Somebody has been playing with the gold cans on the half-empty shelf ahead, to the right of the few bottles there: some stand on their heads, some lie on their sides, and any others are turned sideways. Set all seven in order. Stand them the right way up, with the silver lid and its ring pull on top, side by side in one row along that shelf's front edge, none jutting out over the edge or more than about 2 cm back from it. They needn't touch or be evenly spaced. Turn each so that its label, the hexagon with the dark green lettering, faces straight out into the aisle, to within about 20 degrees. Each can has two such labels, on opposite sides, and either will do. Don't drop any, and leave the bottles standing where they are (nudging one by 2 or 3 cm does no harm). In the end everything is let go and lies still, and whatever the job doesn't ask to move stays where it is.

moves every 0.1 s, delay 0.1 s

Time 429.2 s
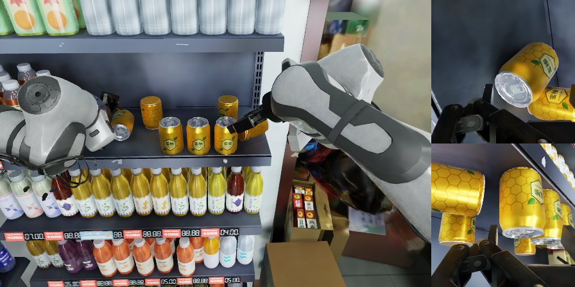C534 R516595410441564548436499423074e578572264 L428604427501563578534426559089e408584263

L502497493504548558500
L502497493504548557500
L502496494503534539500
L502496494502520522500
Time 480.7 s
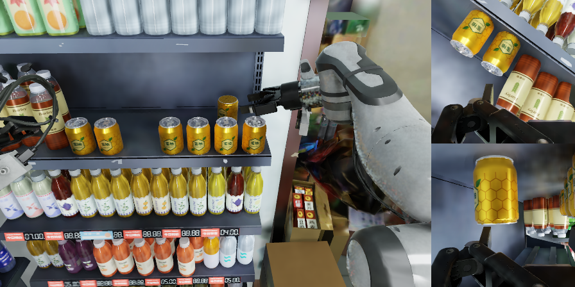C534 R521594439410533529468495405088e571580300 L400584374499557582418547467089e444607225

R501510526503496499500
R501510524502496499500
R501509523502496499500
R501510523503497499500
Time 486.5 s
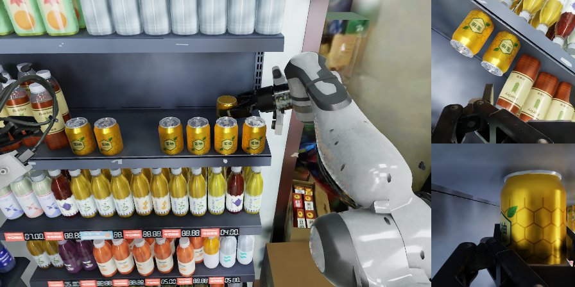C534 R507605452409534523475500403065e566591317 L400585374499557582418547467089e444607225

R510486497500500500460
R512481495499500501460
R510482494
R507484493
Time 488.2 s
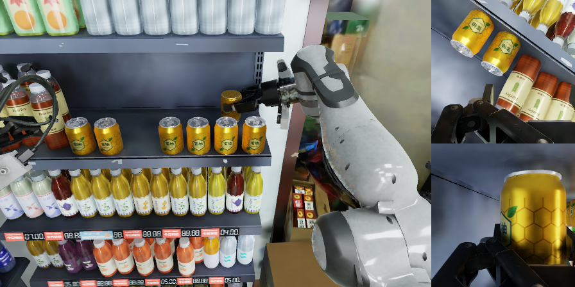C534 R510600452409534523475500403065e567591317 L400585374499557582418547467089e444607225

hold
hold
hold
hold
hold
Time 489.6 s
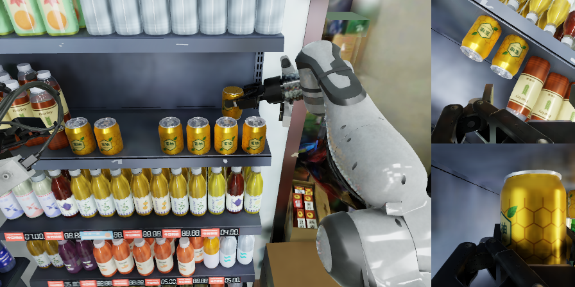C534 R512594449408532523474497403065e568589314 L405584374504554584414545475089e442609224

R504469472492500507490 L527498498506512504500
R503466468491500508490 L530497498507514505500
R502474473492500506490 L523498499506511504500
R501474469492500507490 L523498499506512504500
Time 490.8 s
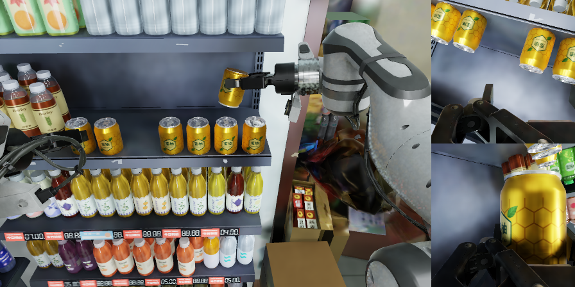C534 R509571425404516525471474408065e573576289 L427582375528542587406532515089e425620219

R481498464492506510490 L524497499507512504500
R477500462491507511490 L528497499508514505500
R482500470492505509490 L522498499506511503500
R480503471491503507490 L525498500506512504500
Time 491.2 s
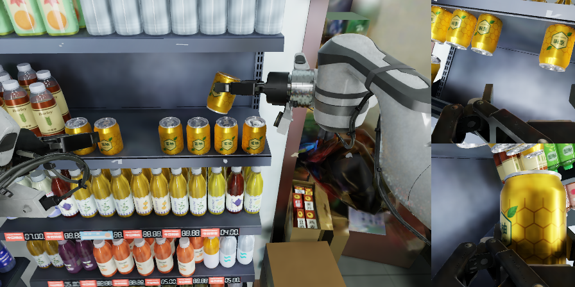C534 R503570416405510529470466411065e574573278 L433581375535538586407526526089e418622220

R477506473489502505490 L529497501506512504500e479501508
R472508474487501504490 L535496502507514505500e477499511
R478504481489501503490 L527497502506511504500
R475503484490500502490 L531497503506511504500
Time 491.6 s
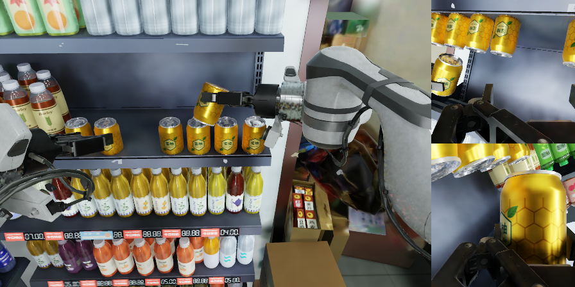C534 R494573405405509530470456416065e576572269 L441581375545534582411520540089e411623222

R472503487490500501490 L536496505507512504500
R468504487490500501490 L540496506507513505500
R473503491491500500490 L535496505506510504500
R475500493493500500490 L532496506505509504500
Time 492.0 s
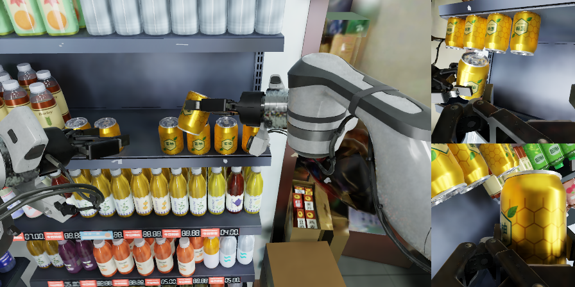C534 R485576399405511528470448420065e575572266 L451580376553531579416513552089e404623225

R480497496495501500490 L528496507504507504500
R483496497496501500490 L525497508503506504500
R484495498496501500490 L523497508503505503500
R487494499497501500490 L520497508502505503500
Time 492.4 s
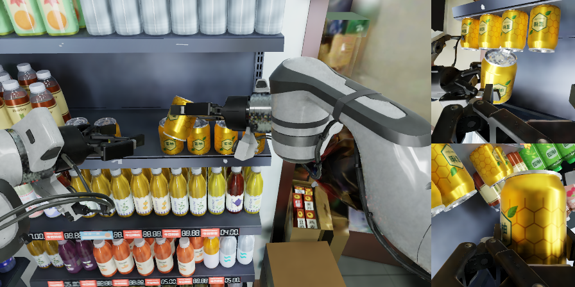C534 R478577396405513527470445422065e575572265 L458580377559529575420508560089e398622230

R490494500 L517497507502504503500
R492494501 L514497507502503502500
R493494502497501501490 L513497507502503502500
R493493502 L512497506501502502500
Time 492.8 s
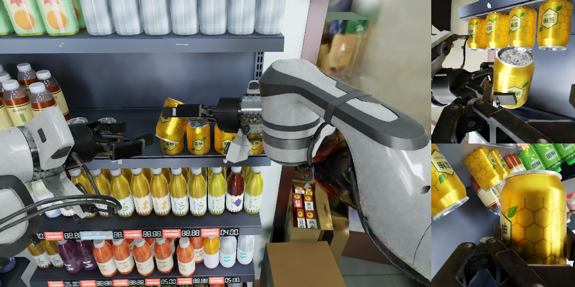C534 R474578395405514527470444423065e574572265 L463579378562528573423505563089e395620232

R493493502 L513498506501503502500
R495493503 L510498506
R497493504 L507498506
R499492505 L504498506
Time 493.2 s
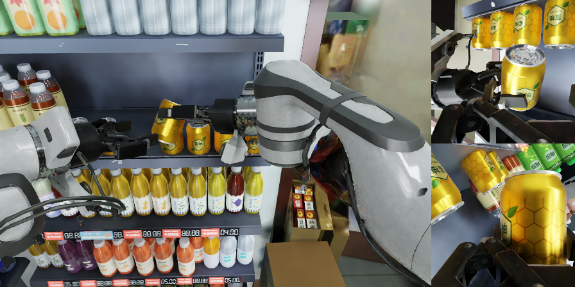C534 R472578394405514527470444423065e574572265 L465579379564527572424504565089e393619234

R501492505 L502498505
R501492505 L502497505
R500492505 L502497505
R500493504 L502497505
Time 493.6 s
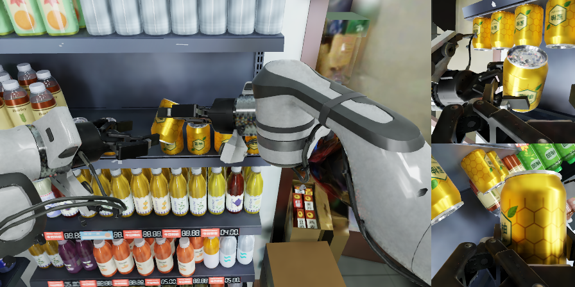C534 R472577394405514528469442424065e574572265 L466580379564527572425504566089e393619234

R500496504 L501497504
R499499504 L501497503
R499501503 L501497501
R498503503 L501498500
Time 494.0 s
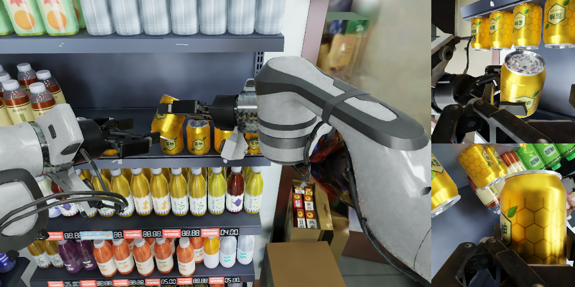C534 R472575394405513528470442424065e574572265 L466579380564528572425503566089e394617235

R498503502
R499502502
L500501498
L500501498
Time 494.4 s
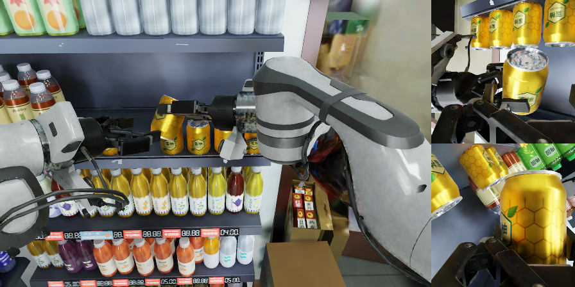C534 R472576395405513528470442425065e574572266 L466579381564528572425503566089e394616235

L500501498
L500501498
L500501498
L499501498
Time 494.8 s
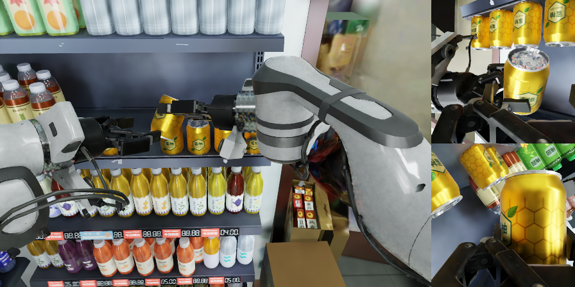C534 R472576395405513528470442424065e574572266 L466578380564528572425503566089e394617235

L499501498
L499501498
L499501498
L499501498
hold
L500502499
L500502499
L500502499
L500502500
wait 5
L508504511500501500495
L517507523499502500495
L524509531
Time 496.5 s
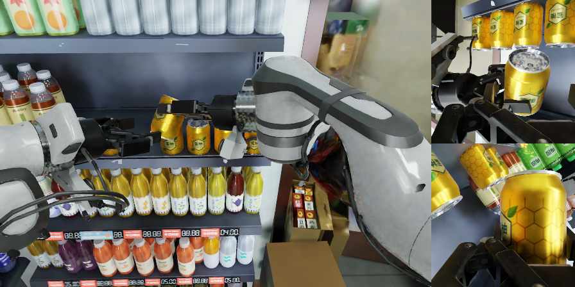C534 R472576395405513528470442424065e574572266 L467579380564528571425503566086e394616236

L529509538
L532509540
L526506534
L518503527
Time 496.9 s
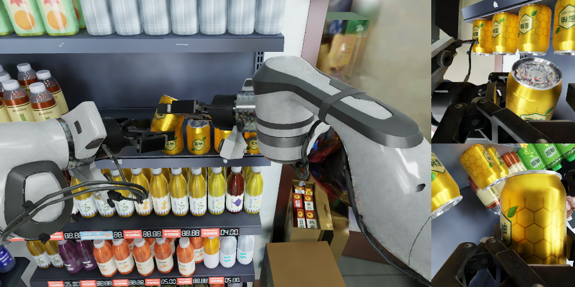C534 R472576395405513528470442424065e574572266 L474583387565529570426505567084e392610242

L509499519
L503495514
L501492511
L501492510
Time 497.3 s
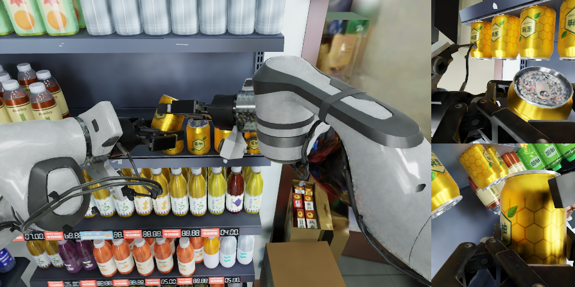C534 R472576395405513528470442424065e574572266 L477585391565530570426505567084e392605246

L501493510
L501493510
L502495509502501500460
L502496507501501500460
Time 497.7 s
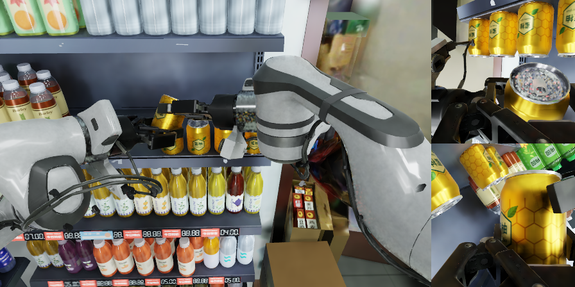C534 R472576395405513528470442424065e574572266 L477584392565529570426504567082e392605247

L502498504501501500460
L501499502500500500460
R501501497500499499517 L499499501500499500460
R502500496500499499517 L498499500500499500460
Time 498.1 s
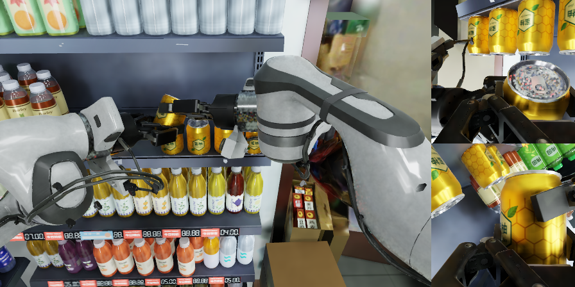C534 R473576396405513528469442424065e574572266 L478584394566529570427504568067e392603249

R513499492500499499517 L498499500500499500460
R523498490500500499511 L498499500
R524501492 L498498499
R524503492 L497497499
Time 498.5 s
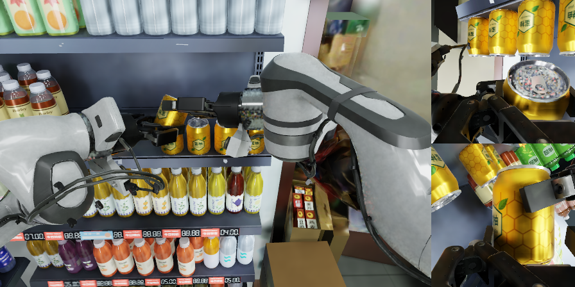C534 R474574394405513527470443423081e574572265 L478584394566529569427504568067e392603249

R521506492 L497498499
R518507493 L498498499
R516508495 L499498498
R514508497 L500498498
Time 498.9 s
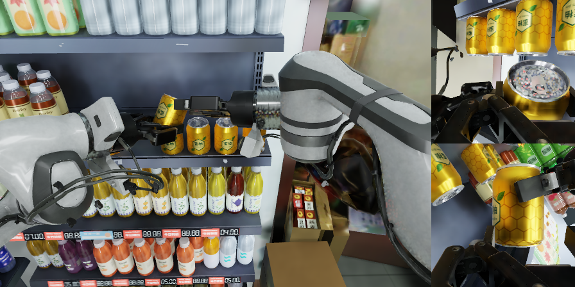C534 R482572392405513528470443423081e577572260 L477584394565529570426504567067e392603249

R512508498 L501499497
R511508498 L501499497
R511508498 L501500497
R510508499 L500500498
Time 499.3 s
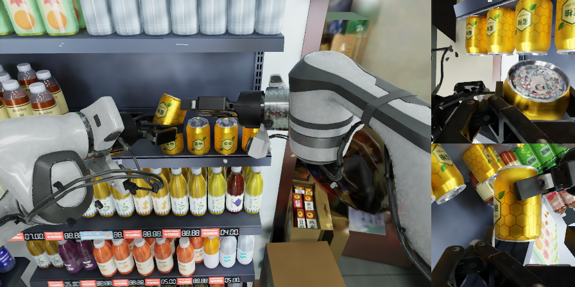C534 R485572391405513528470443423081e578573258 L477584394565529570426503567067e392603249

R508508500
R505508501
R503509502
R502509502
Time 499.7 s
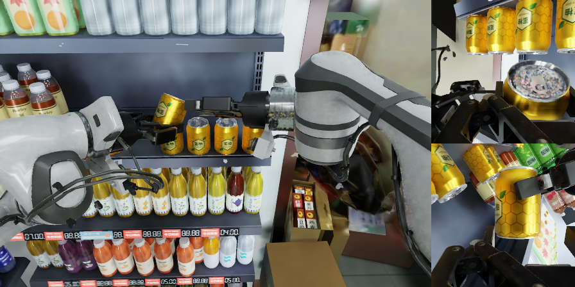C534 R487572390405513528470443423081e579573257 L477583394565528570426503567067e392603248

R501507502
R501505502 L501502499
R500502502 L501502499
hold
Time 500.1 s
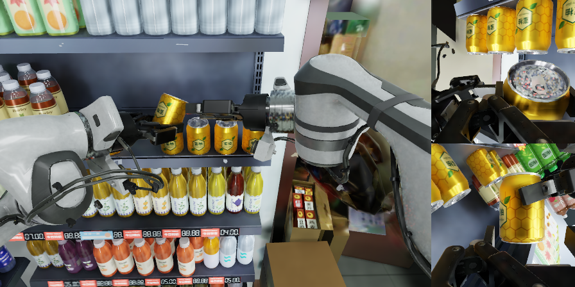C534 R487574390405514528469443424081e579573257 L477583394565528570426504567067e392603248

hold
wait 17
L489494510501496503490
L479488520502492507490
L470482529503489510490
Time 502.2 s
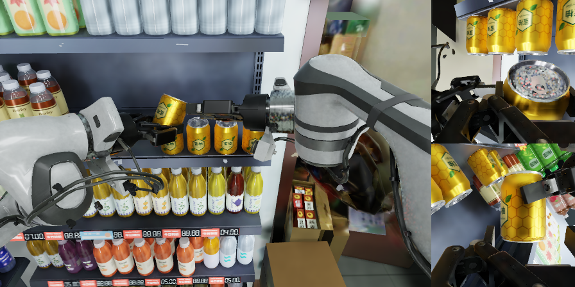C534 R488574390405514528469443424081e579573257 L477584394565529570426504567067e392604248

L474483529502490510490
L473485532502490513490
L471486535501490515490
L467485538502489517490
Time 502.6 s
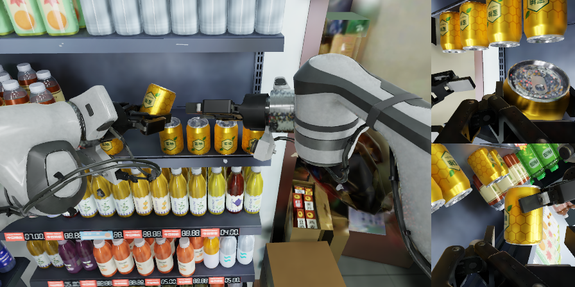C534 R487574391405514528469443424081e579573258 L468579399555531578419496559067e400600246

L462495537501487518490
L459506536501485519490
L465512529500486517490
L476510521509499531490
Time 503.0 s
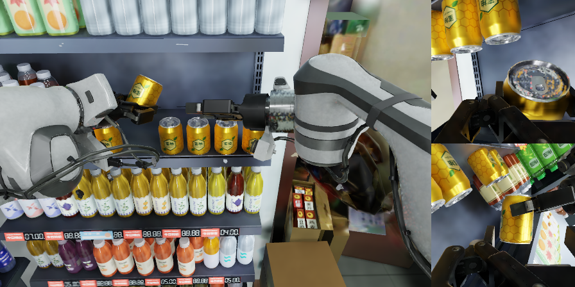C534 R487574391405514528469443424081e579573258 L458578407540536584414483549067e407594246

L487504514517511544490
L494499510522522556490
L497496508525527560490
L499496506525530562490
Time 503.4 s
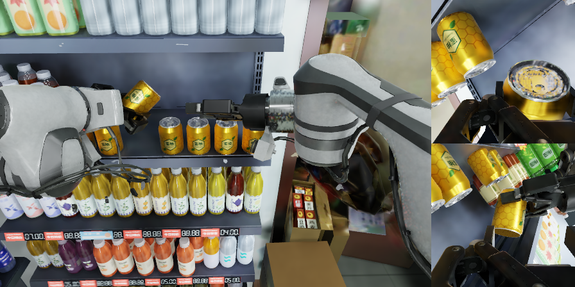C534 R487574391405514528469443424081e579573258 L453581410530540587434443549067e410593247

L499496504525532563490
L499497503525532564490
L498497502525532564490
L498497502525532564490
